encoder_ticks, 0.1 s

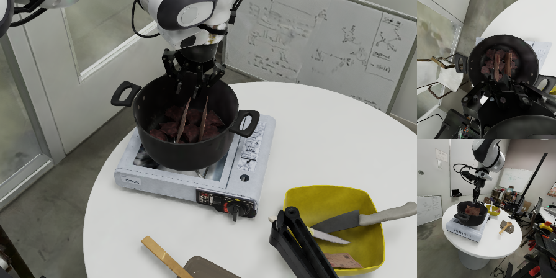R joints 39 49 -39 -86 45 116 136, 678 147 234, -8 20 -98, 48 -85 -21, 30. Camera 87 -369 941, 53 41 -74, 61 -79 0
2487,2604,1601,1065,2561,3367,3592,30

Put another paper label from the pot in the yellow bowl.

2467,2628,1605,1109,2542,3339,3594,30
